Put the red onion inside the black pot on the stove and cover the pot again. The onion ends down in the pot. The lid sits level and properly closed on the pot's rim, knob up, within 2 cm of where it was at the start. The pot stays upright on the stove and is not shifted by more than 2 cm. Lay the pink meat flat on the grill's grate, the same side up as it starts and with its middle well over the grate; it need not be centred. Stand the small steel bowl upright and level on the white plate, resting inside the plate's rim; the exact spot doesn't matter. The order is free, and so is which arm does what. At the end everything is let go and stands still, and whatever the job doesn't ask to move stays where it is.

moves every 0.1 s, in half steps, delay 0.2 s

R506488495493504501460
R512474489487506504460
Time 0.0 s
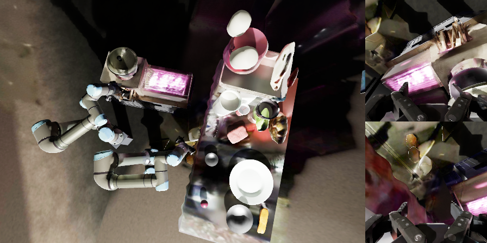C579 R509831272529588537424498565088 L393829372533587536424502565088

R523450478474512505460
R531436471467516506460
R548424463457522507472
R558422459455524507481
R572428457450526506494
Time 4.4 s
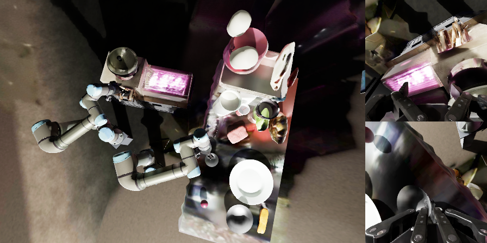C579 R543810246524591466449542575006 L393829372533587536424502565088

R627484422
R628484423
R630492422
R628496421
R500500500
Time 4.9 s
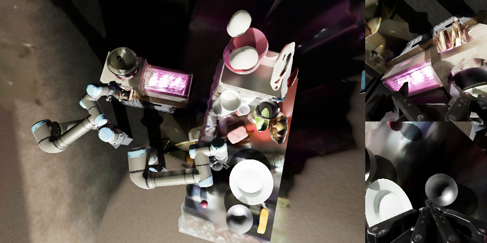C579 R568804231524591466449542575000 L393829372533587536424502565088

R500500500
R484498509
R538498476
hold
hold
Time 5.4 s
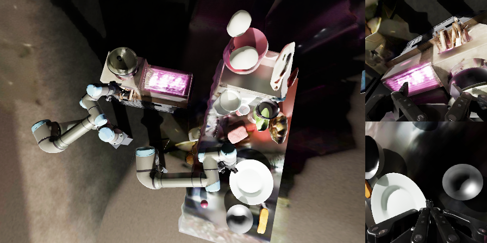C579 R574804227524591466449542575000 L393829372533587536424502565088

hold
R487500509500500500528
R473500518500500500528
R445502535500500500528
R429502544500500500515
R410502559
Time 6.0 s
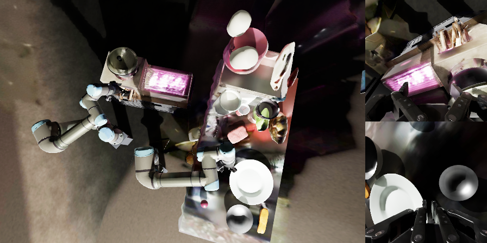C579 R570804230524591466449542575026 L393829372533587536424502565088

R402502565
R406502561
R418502553
R441502536
R457502527
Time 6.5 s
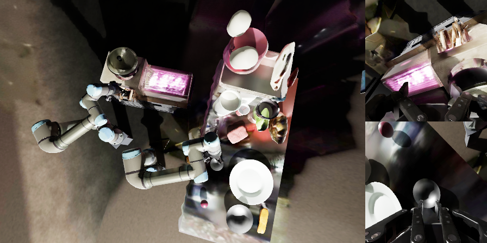C579 R550804243524591466449542575028 L393829372533587536424502565088

R478500512
R491500505
hold
hold
hold
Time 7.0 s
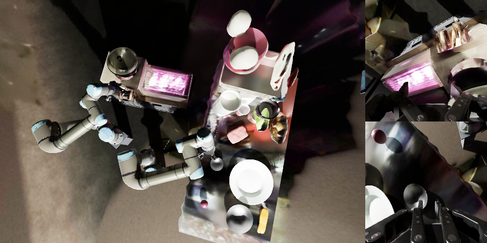C579 R545804247524591466449542575028 L393829372533587536424502565088

R504516493
R509532486
R515556475
R518566469
R516562474
R512548478
R509534486
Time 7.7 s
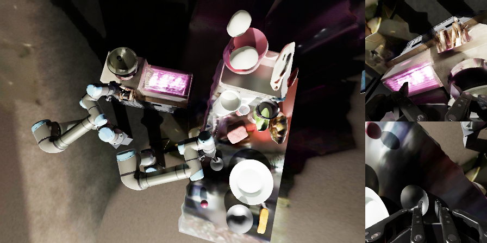C579 R548814243524591466449542575028 L393829372533587536424502565088

R506530486
R503518494
R500508497
hold
hold
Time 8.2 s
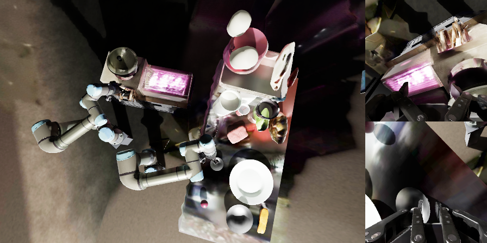C579 R550821240524591466449542575028 L393829372533587536424502565088

R500500500500500500472
R500500500500500500472
R500500500500500500472
R500500500500500500488
R497502500499500501493
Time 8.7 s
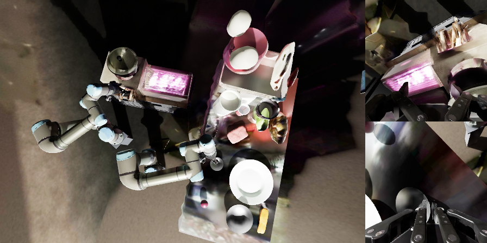C579 R550821240524591466449542575008 L393829372533587536424502565088

R497502500499500501493
R497502500500500500493
hold
hold
hold
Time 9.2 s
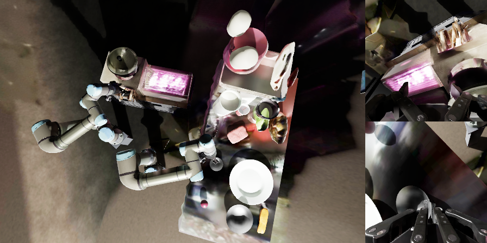C579 R549821240524591465449542575007 L393829372533587536424502565088

hold
R500484500
R500464500
R514430492
R529410484
R573428458
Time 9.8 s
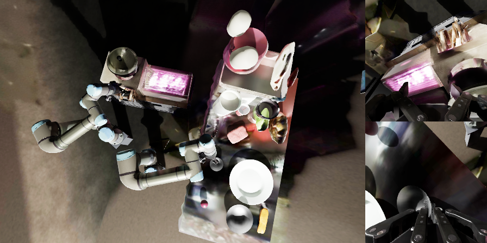C579 R550815240524591466449542575007 L393829372533587536424502565088

R607462438
R631492423
R633494425
R634502424
R635504422
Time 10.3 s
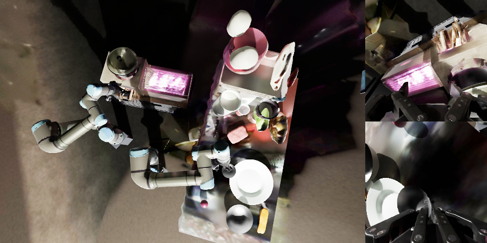C579 R572805227524591466449542575007 L393829372533587536424502565088

R633510422
R631512423
R605532440
R581550454
R539558477
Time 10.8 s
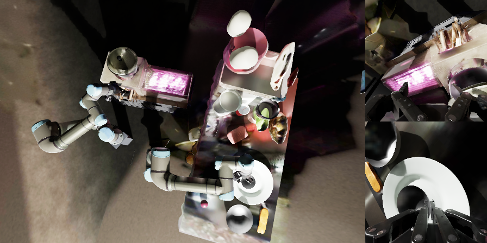C579 R602808210524591465449542575007 L393829372533587536424502565088

R516554488
R500542497
R499530499
R500514500
R499506499
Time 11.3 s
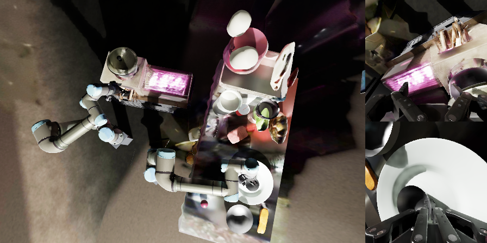C579 R607819207524591466449542575007 L393829372533587536424502565088

R499504499
R499504499
R499504499
R499504499
R499504499
R499504499
R499504499499500501515
R499504499499500501515
R499504499499500501515
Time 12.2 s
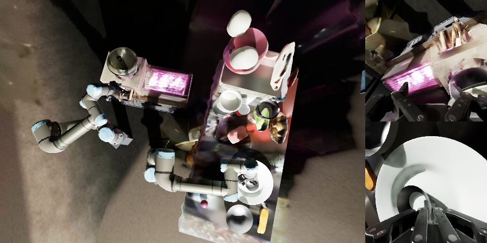C579 R607819207525591465449542575007 L393829372533587536424502565088

R500502500501500501507
hold
hold
hold
hold
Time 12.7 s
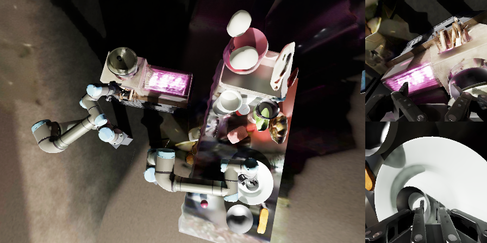C579 R607819207524591466449542575022 L393829372533587536424502565088

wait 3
R497478506500500500540 L497490514497500503475
R493454512500500500540 L493482531494500505475
R469430505504506499540 L487462562488500511475
R446426495507512499537 L483452579485500514491
R411448463517526498523 L477438604481500518500
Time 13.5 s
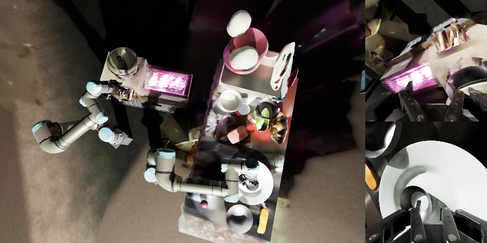C579 R606814208524591466449542575042 L393827376531589533424502565067

R390470441523534498511 L475434614480500519500
R375492422527540499500 L472442628478500521500
R376492424525540501500 L472452631477500522500
R376492424524542502500 L470474638477500522500
R375492425523542504500 L472484639477500522500
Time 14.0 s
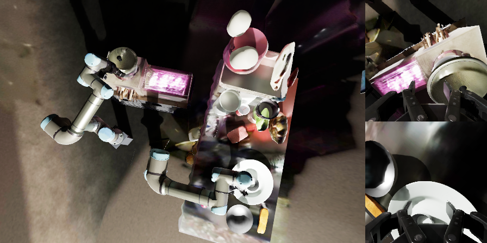C579 R584806197517595475468529590072 L387813401517597519424501565063

R375494425521542505500 L473500627480500519500
R375494425521540505500 L475502611483500516500
R378494425520542506500 L482506577488500511500
R376494427521542508500 L487502556491500508500
R390496436517538509500 L494502525
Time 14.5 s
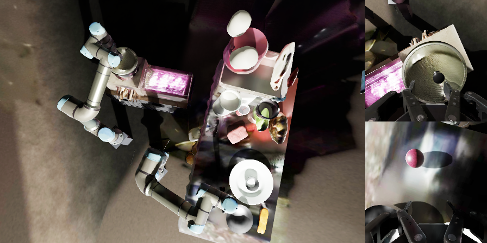C579 R553804178507599490502510599072 L381811431501600502424500565063

R403494443515532508500 L497502514
R432496460510524505500
R450496470507518504500
R478498488501508501500
R490500495
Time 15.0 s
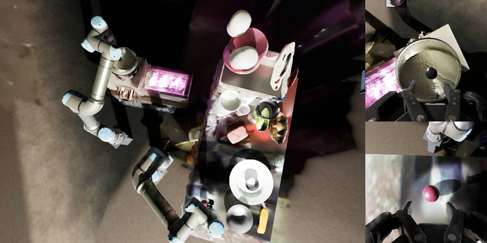C579 R534803166500600500525500597072 L380811434500600500424500565063

hold
hold
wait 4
R500516508 L497518497
R497534517 L494536497
R496556525 L489562494
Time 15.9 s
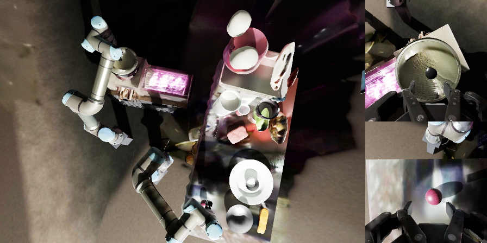C579 R532804166500600500527500596072 L380812434499600500424500565063

R496566525 L489572494
R499562517 L492570494
R498550507 L497552497
R500538500 L499538499
R500536500 L499534499
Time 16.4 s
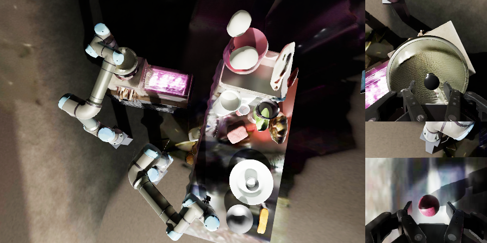C579 R532816170500600500527500596072 L378826433499600500424500565063

R500520500 L499518499
R500508500 L499506499
L500496500
L501496499
L501496499
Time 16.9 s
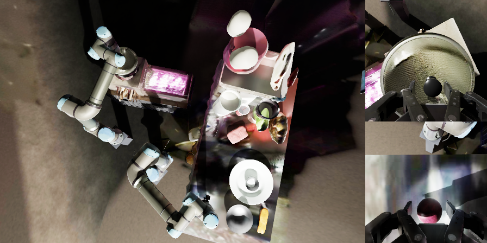C579 R532821170500600500527500596072 L378832433499600500424500565063

L501496499
L501496499
L501496499
L500496500
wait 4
R500500500500500500460 L500500500500500500460
R500500500500500500460 L500498500500500500460
R500500500500500500460 L500500500500500500460
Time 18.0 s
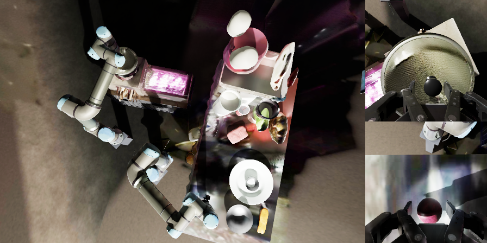C579 R532821170500600500527500596072 L378831433499600500424500565062

R500500500500500500460 L500500500500500500460
R500500500500500500460 L500502500500500500469
R500500500500500500460 L500502500500500500473
R500500500500500500460 L500502500500500500473
L499502499500500500473
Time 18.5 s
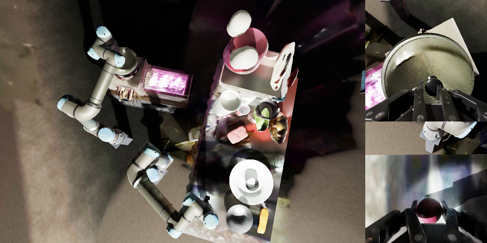C579 R532821170500600500527500596050 L378831433500600500424500565027

R500480500 L499482499
R500462500 L499464499
R492430515503502500490 L490434504
R483416532 L479426506
R464444578506508500490 L443440512
R447486613507512502490 L415468514
